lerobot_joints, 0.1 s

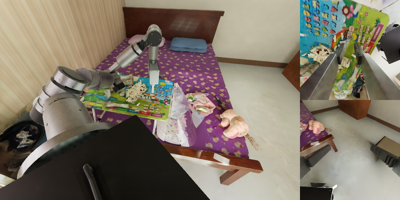R joints 79 -68 -61 -148 36 87 3, 406 -391 92, 81 2 -59, 4 -100 1, 92. L joints -132 -52 111 -109 -58 129 -3, 484 500 104, 0 0 -100, -55 -83 0, 21. Torso joints 388. Base. Head 52 44. Camera 119 43 580, 43 58 -69, 80 -60 0
{"right_j1.pos": 79.1, "right_j2.pos": -68.0, "right_j3.pos": -61.4, "right_j4.pos": -148.0, "right_j5.pos": 36.3, "right_j6.pos": 87.2, "right_j7.pos": 2.8, "right_grip.pos": 100, "left_j1.pos": -132.1, "left_j2.pos": -52.0, "left_j3.pos": 111.0, "left_j4.pos": -108.6, "left_j5.pos": -58.5, "left_j6.pos": 128.7, "left_j7.pos": -2.7, "left_grip.pos": 22, "t1.pos": 388.4, "forward.pos": 0.0, "left.pos": 0.0, "turn_left.pos": 0.0, "pan.pos": 52.0, "tilt.pos": 44.0}

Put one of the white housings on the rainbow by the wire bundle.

{"right_j1.pos": 79.1, "right_j2.pos": -68.0, "right_j3.pos": -61.4, "right_j4.pos": -148.0, "right_j5.pos": 36.3, "right_j6.pos": 87.2, "right_j7.pos": 2.8, "right_grip.pos": 100, "left_j1.pos": -132.1, "left_j2.pos": -52.0, "left_j3.pos": 111.0, "left_j4.pos": -108.6, "left_j5.pos": -58.5, "left_j6.pos": 128.7, "left_j7.pos": -2.7, "left_grip.pos": 22, "t1.pos": 388.4, "forward.pos": 8.8, "left.pos": 4.0, "turn_left.pos": -1.1, "pan.pos": 51.9, "tilt.pos": 44.0}
